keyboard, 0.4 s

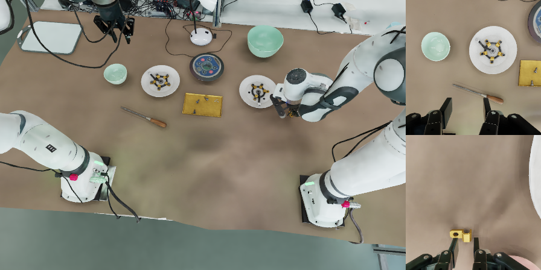R 473 1021 583, 32 94 11, -34 0 94, 25. L -301 660 683, 0 100 0, 100 0 -7, 46. Camera 1044, 1 92 40, 100 -1 0

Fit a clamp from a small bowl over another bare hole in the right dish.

R> f2 x1 L> x1
